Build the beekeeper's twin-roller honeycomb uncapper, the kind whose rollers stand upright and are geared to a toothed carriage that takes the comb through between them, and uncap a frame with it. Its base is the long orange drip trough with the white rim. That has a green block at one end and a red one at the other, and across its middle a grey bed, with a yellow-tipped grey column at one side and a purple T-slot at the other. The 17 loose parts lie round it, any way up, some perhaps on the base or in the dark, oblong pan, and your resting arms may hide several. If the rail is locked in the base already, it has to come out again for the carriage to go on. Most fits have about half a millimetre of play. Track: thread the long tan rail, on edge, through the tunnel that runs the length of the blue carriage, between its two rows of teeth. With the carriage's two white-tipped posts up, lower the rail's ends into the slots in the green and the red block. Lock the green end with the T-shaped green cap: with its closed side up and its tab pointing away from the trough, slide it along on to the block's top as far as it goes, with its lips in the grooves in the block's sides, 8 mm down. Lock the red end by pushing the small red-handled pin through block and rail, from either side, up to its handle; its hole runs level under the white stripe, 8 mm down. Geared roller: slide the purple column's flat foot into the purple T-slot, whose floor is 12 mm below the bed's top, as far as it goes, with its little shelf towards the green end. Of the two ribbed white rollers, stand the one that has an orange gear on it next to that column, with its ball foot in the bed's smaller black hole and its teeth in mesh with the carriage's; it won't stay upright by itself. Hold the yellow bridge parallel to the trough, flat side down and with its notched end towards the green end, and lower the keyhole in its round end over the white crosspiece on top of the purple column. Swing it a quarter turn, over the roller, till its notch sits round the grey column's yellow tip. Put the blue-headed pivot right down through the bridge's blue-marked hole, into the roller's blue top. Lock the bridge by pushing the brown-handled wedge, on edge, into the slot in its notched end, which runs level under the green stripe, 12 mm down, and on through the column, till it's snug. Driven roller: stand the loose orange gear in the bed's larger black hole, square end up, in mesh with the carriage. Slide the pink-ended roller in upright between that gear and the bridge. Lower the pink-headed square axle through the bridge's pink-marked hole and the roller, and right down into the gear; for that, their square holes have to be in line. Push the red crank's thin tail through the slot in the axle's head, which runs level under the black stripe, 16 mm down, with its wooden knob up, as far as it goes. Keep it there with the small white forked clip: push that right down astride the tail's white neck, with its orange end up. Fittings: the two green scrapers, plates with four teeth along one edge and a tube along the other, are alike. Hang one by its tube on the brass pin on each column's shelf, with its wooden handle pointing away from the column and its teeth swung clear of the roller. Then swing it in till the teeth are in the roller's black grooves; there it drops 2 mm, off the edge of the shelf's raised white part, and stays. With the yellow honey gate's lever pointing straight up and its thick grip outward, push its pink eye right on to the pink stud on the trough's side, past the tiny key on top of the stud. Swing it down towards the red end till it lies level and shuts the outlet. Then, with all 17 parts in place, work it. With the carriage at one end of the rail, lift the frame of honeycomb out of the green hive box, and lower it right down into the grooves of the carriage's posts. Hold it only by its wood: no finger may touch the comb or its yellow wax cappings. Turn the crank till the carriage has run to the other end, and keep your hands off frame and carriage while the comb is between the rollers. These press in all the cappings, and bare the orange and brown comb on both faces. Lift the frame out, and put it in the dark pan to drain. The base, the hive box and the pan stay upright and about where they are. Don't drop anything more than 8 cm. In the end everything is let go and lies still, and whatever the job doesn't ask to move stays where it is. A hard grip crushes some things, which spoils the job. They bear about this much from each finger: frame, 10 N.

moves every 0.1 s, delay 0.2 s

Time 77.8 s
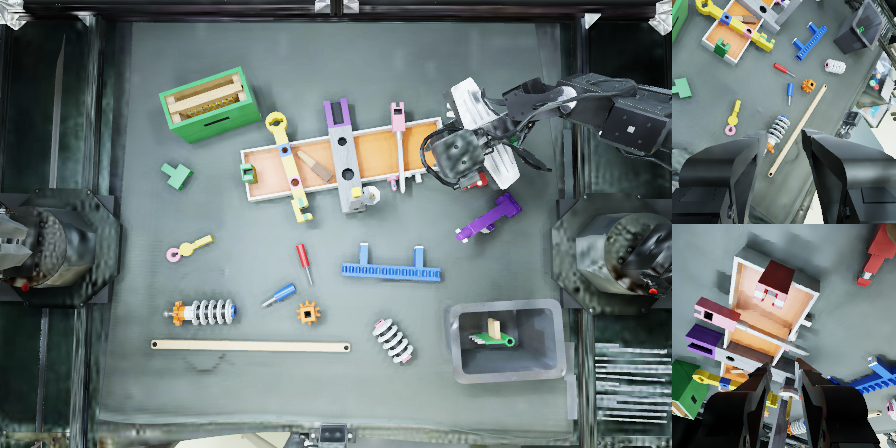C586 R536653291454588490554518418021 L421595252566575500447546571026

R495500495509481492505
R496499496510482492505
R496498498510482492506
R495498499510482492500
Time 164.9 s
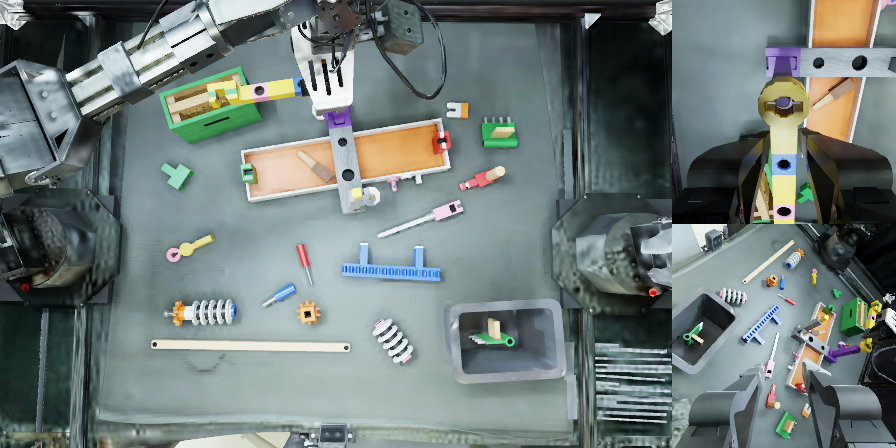C586 R572591245429570498451452573032 L491633308496600502485497599020

R490504501501502496500 L499489503
R490504502502502496500 L499489503
R490504502502501496500 L499489503
R490504501502501497500 L499491503
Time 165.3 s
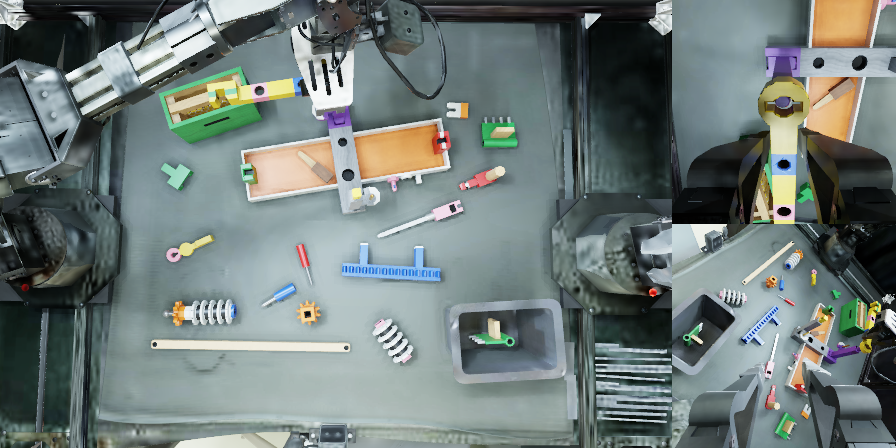C586 R571591245429570498452453574032 L491632308496600502485497599020

R490504502502502497500 L499494503
R490504502501502497500 L500497502
R490504501502501496500 L500499502
R490504502502501496500
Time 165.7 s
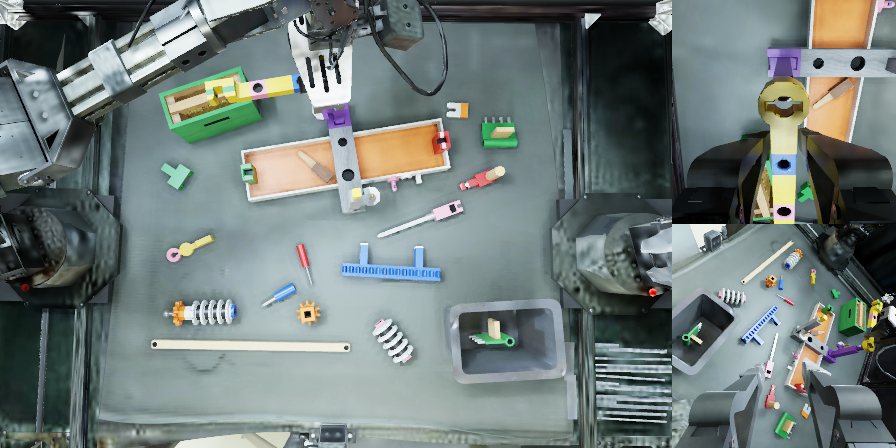C586 R571591245429570498451453573032 L491630308498600503485496599020

R490504502502501496500
R490504503501502497500
R490504502501502497500
R490504502501502497500
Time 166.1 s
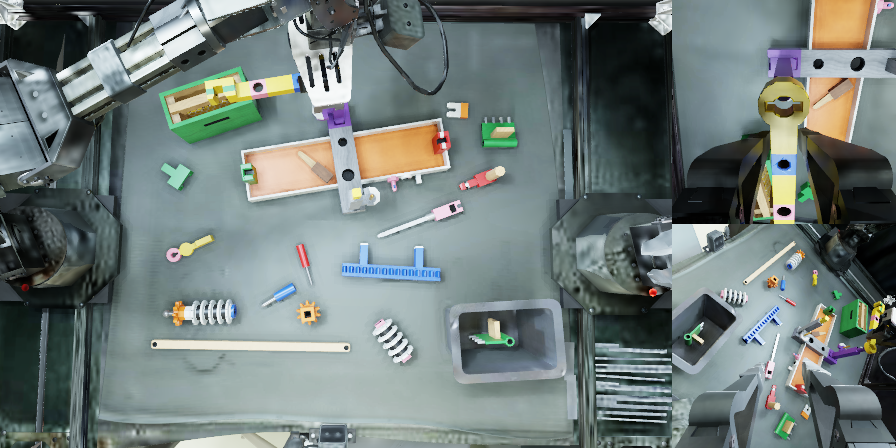C586 R572591244429570497451453573032 L491630308498600503485496599020

R490504502501501496500
R490504501502501496500
R490504503501502496500
R490504501501501497500
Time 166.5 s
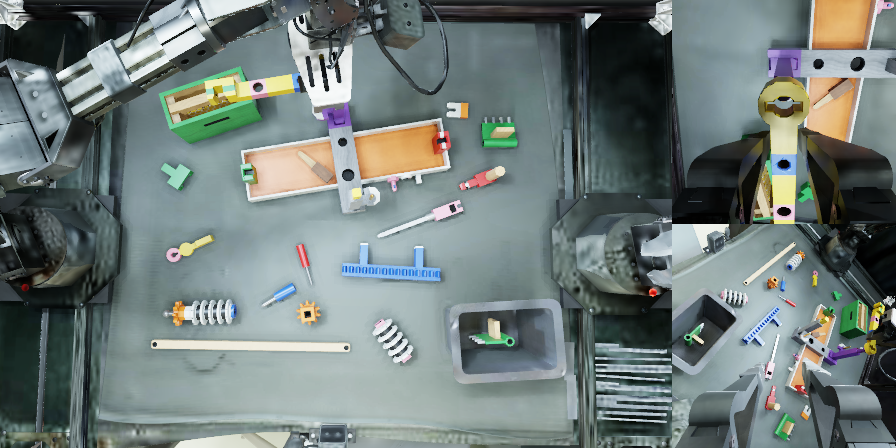C586 R571591245429570498451452573032 L491630308498600503485496599020

R490504502501502497500
R490504502502502496500
R490505503502502496500
R490504501502500496500
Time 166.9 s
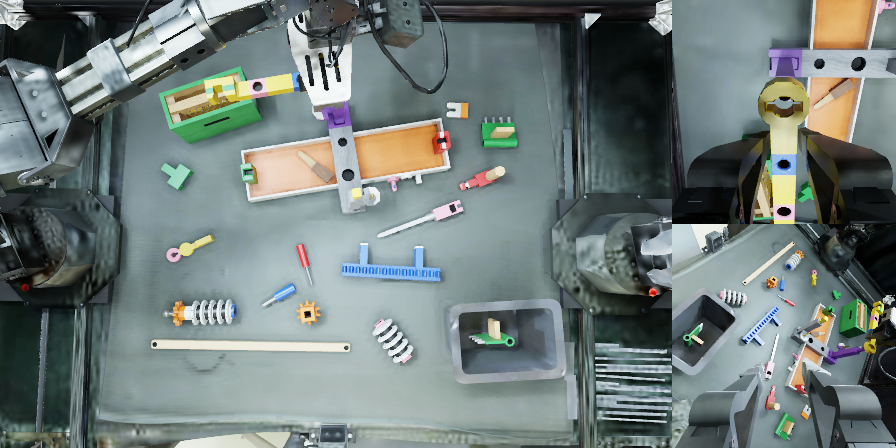C586 R571591245429570498452453574032 L491630308498600503484496599020

R490504502502502496500
R490504503501502497500
R490504501501501497500
R490504502502502497500
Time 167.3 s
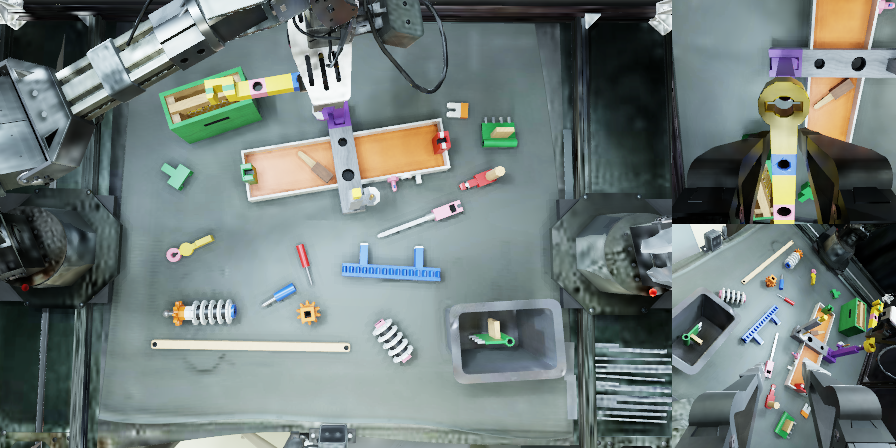C586 R572591245429570498451453573032 L491630309498600503484496599020

R490505503502502496500
R491505501502501496500
R491505502501502496500
R491505501501501496500
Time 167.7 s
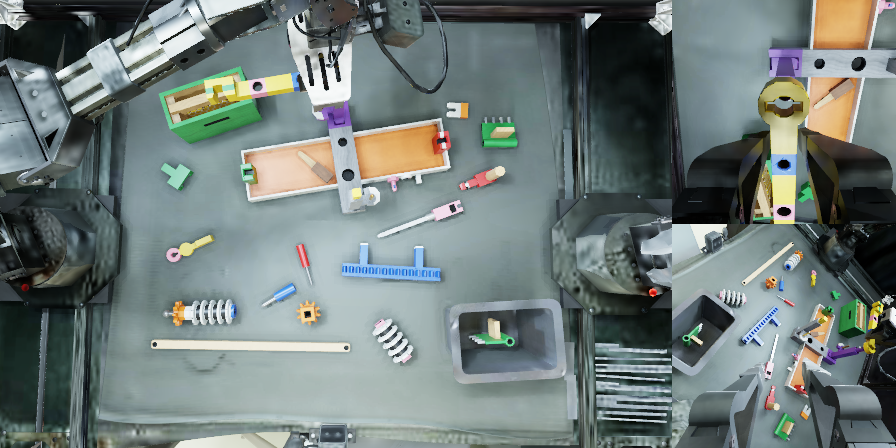C586 R571591245428570498452452573032 L491630309498600503484496599020

R491505501501501496500
R490504502502502496500
R490504502502502497500
R490504501502501497500
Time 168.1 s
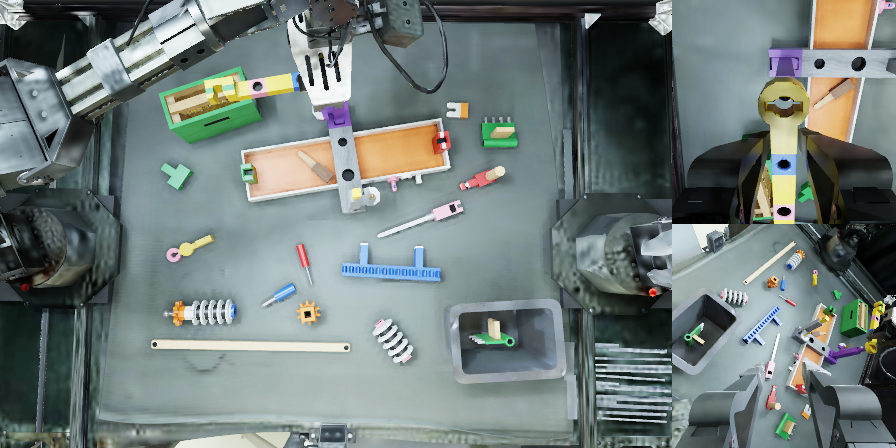C586 R572591245429570498452453574032 L491630309498600503484496599020

R490504501502501496500
R491505502502502496500
R490504502501502496500
R490504502501502496500
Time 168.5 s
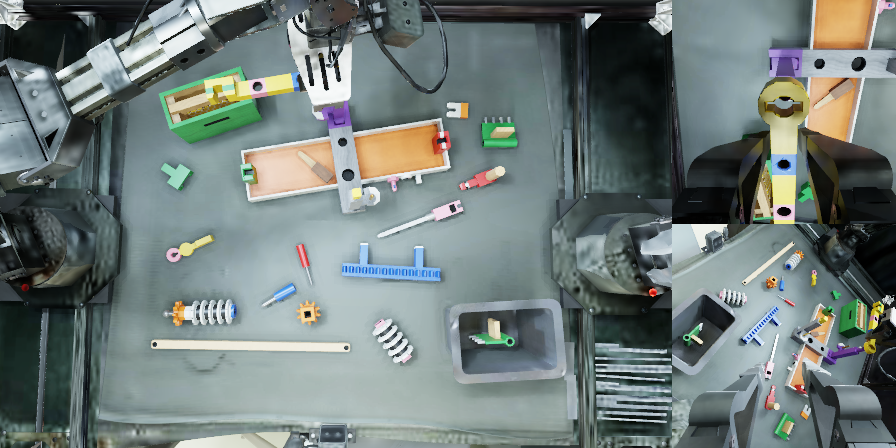C586 R571591245429570498451452573032 L491630309498600503484496599020

R490504502501502497500
R490504502501502497500
R490504501502501497500
R490504502502501497500
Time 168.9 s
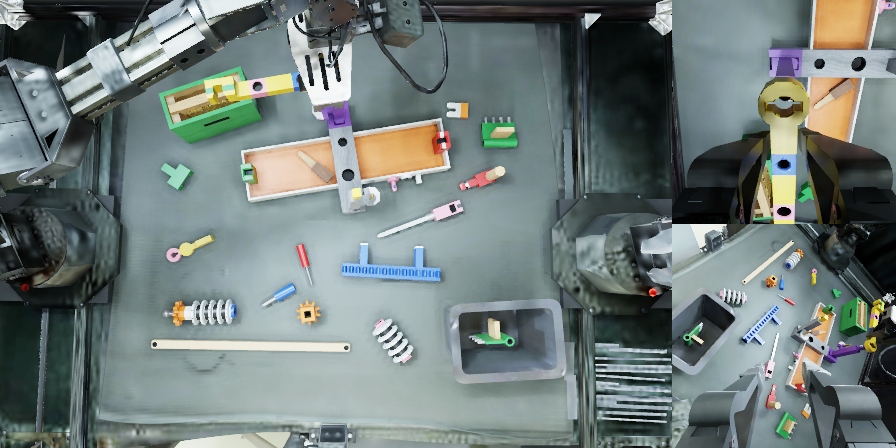C586 R571591245429570498452453574032 L491630309498600503484496599020

R490504501502501496500
R491505502501502496500
R491504501501501496500
R490504501501502496500
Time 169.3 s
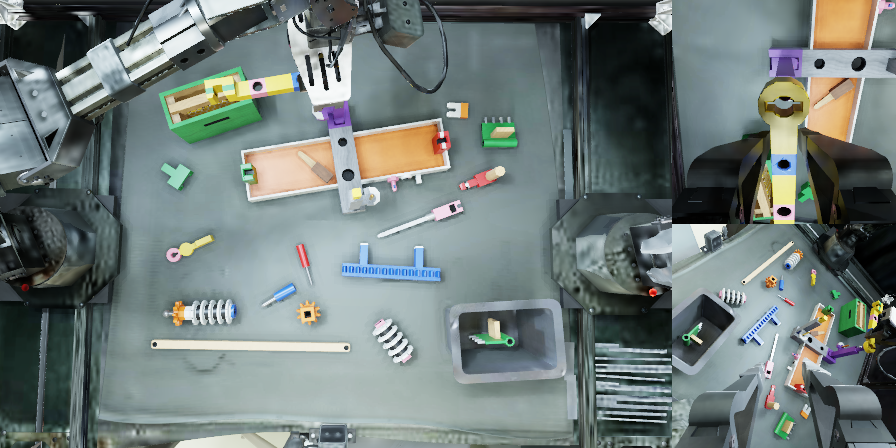C586 R571591245429570498451452573032 L491630309498600503484496599020

R490504502502502497500
R490504502502501497500
R491505501502501496500
R491505502501502496500
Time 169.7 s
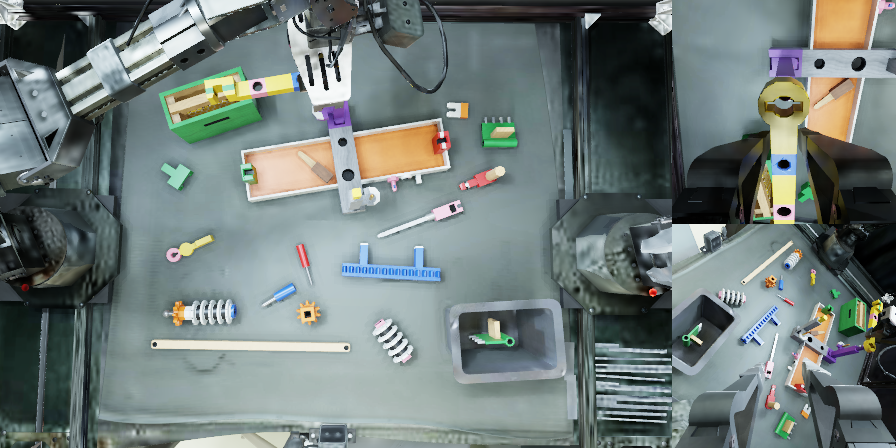C586 R571591244428570497451453573032 L491630309498600503484496599020

R490505502501502496500
R490504503502502496500
R490504503502502496500
R490504502502501497500
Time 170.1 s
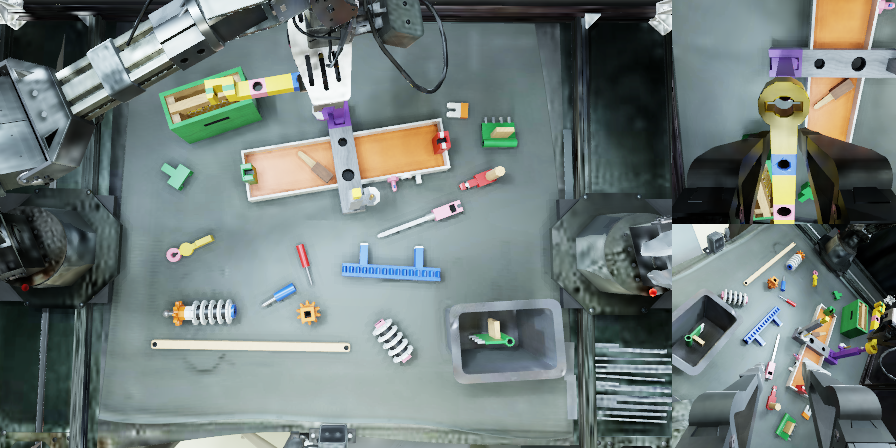C586 R572591245429570498451453574032 L491630309498600503484496599020

R490504502502501497500
R490504502502502497500
R490504502502502497500
R490504501501501496500
R491505501502501496500
